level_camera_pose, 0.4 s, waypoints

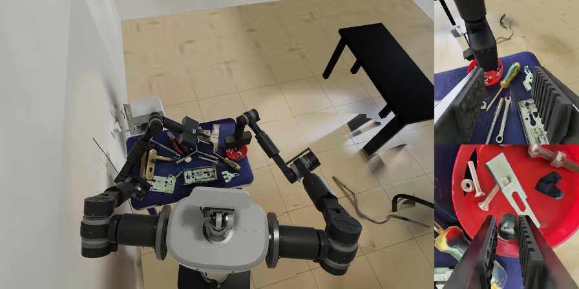R 131 1347 732, 0 100 0, 96 0 27, 16. L -35 1153 679, 82 57 -6, -7 0 -100, 37. Camera 1401, 1 87 49, 100 -2 0
R533837433500600500596500527016 L491788420582557494493500400037

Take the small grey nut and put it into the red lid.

R533841433500600499596500527011
